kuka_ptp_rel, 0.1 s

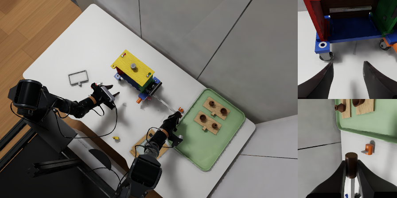R joints 15 111 -32 20 -47 83, 414 -243 92, 87 0 -49, -49 0 -87, 18. L joints -57 113 -33 -58 -48 14, 311 82 86, 82 -14 -55, -14 -99 3, 47. Camera 204 -239 1191, 16 14 -98, 64 -77 0

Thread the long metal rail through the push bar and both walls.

R: GRIP(0.0)
L: PTP_REL {A1 0.21, A2 -0.02, A3 0.17, A4 -0.35, A5 -0.40, A6 -0.04}
L: GRIP(48.4)
